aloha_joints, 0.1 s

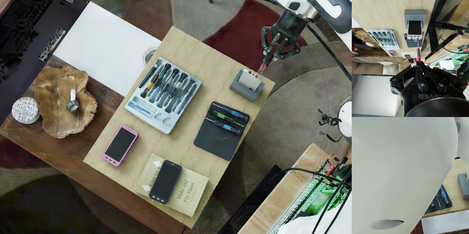R joints -67 40 24 -85 14 84 -146, 435 -325 499, -10 73 -68, -99 -14 -1, 11. Camera 331 192 1643, 16 -17 -97, -74 -68 0
[-1.169, 0.691, 0.412, -1.482, 0.240, 1.468, -2.551, 0.12]

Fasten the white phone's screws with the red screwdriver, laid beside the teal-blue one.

[-1.172, 0.701, 0.419, -1.478, 0.226, 1.485, -2.546, 0.00]
